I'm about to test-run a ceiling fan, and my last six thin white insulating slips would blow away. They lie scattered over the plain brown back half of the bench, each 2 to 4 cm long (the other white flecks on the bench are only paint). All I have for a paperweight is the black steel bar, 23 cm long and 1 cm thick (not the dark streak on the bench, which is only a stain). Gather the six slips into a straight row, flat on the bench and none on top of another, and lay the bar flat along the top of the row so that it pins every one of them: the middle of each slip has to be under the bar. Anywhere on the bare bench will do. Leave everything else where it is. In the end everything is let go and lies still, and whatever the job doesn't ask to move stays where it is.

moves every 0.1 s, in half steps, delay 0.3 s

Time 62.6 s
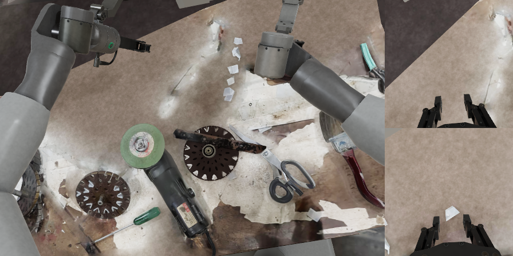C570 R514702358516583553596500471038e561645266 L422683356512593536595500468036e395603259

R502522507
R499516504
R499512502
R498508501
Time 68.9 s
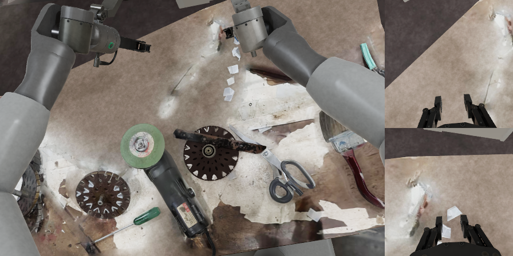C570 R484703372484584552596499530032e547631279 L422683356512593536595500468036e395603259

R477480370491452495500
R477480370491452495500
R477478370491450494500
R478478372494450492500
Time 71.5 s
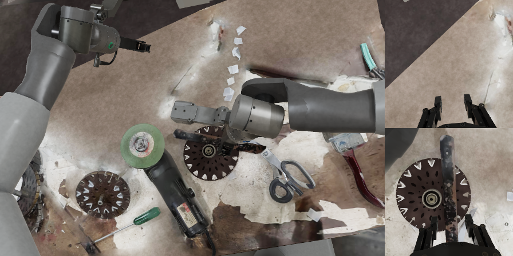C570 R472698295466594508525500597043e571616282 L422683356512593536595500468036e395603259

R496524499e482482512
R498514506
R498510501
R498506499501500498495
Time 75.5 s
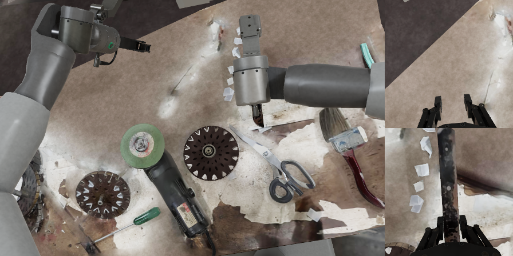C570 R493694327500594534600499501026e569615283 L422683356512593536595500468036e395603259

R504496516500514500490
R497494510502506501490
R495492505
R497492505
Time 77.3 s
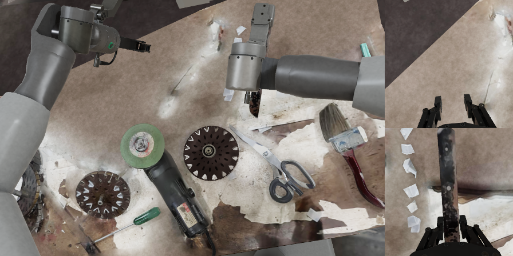C570 R496694333507594534598500480026e564616284 L422683356512593536595500468036e395603259

R452528539
R449532542e426530497
R452536539e428534491
R457540530
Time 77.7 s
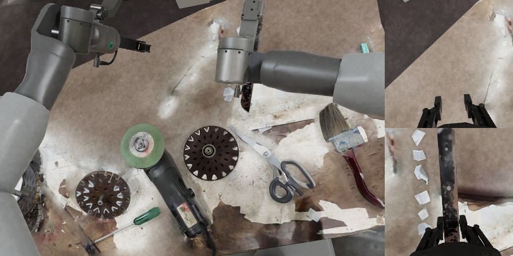C570 R489696338507594534598500480026e557618285 L422683356512593536595500468036e395603259

R470538521
R481534516
R495532505
R501528498e491526487
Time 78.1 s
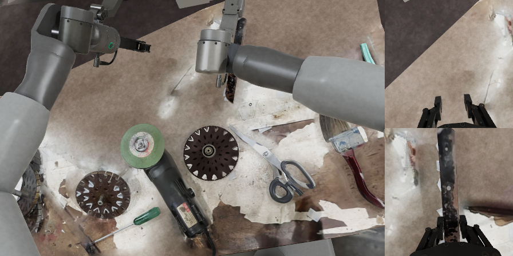C570 R480702346507594534598500480026e544622284 L422683356512593536595500468036e395603259

R503524497e497526487
R501522490
R500514492
R499508496
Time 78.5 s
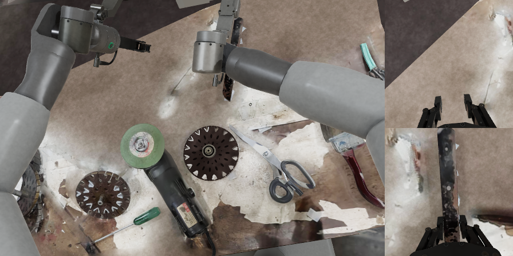C570 R478707349507594534598500480026e538624282 L422683356512593536595500468036e395603259

R499508498498498499514
R499506498
R499504496499500502513
R502504494
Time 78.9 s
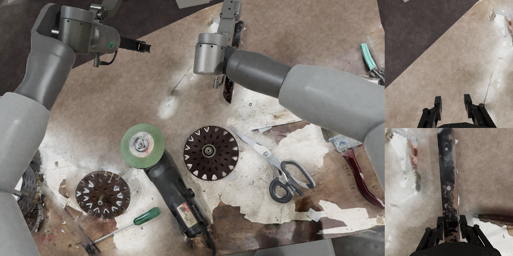C570 R478709348507594534598500480026e538626281 L422683356512593536595500468036e395603259

R504508493
R504508493
R502508494
R502508494
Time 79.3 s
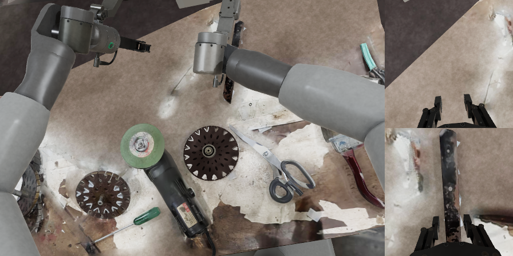C570 R478708349506594534598501481039e538626281 L422683356512593536595500468036e395603259

R502506494
R501504496
hold
hold
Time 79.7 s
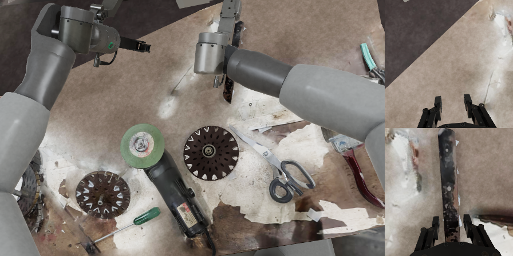C570 R478708348506594534598500480039e538626281 L422683356512593536595500468036e395603259

hold
R500494500
R500488500
R502468501
R503450503501498498500
R511430505502492501500
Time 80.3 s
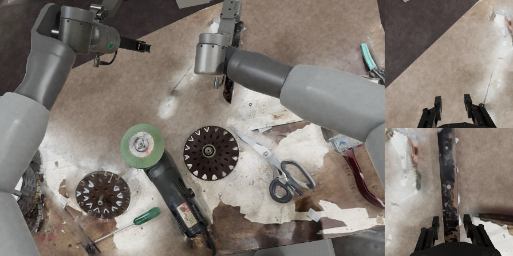C570 R478708347506594533598500481039e539625282 L422683356512593536595500468036e395603259

R517418505502488501500
R528416505502486501500
R526418505502484501500e555470511
R524440504502488501500e542474507
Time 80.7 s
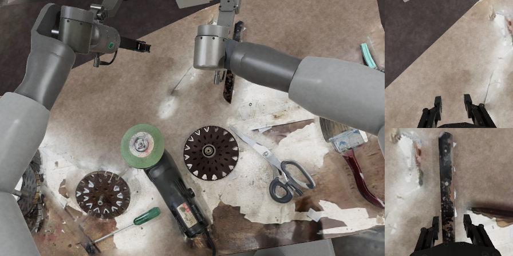C570 R480699347506594533599500484039e544623283 L422683356512593536595500468036e395603259

R515458504502492501500
R508480502
R503490505
hold
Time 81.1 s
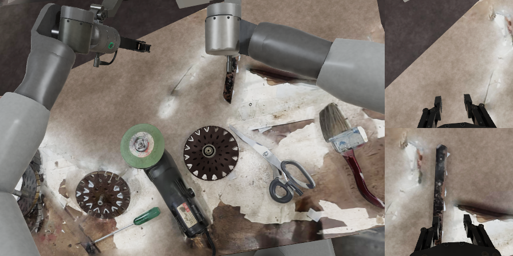C570 R485685347502594533600500494039e553617285 L422683356512593536595500468036e395603259

R499496502
R499496502
R499496502
hold
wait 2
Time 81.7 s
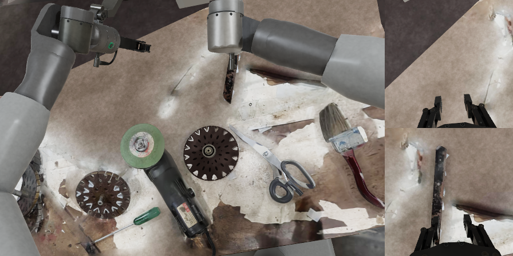C570 R486684347502594534600500494039e554616286 L422683356512593536595500468036e395603259

hold
hold
hold
hold
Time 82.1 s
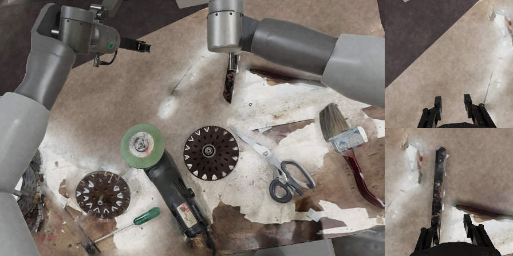C570 R486684347502594534600500494039e554616286 L422683356512593536595500468036e395603259

hold
hold
hold
hold
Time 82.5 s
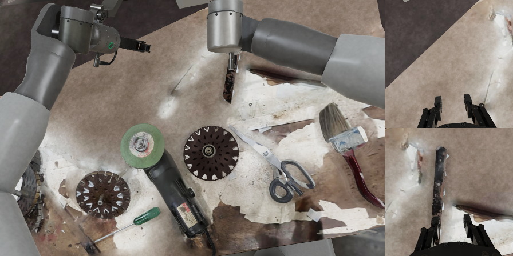C570 R486684347502594534600500495039e554616286 L422683356512593536595500468036e395603259

hold
hold
hold
hold
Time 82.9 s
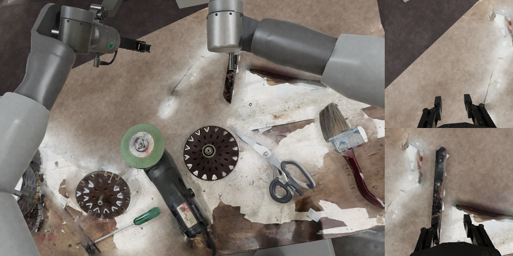C570 R486684347502594534600500495039e554616286 L422683356512593536595500468036e395603259

done
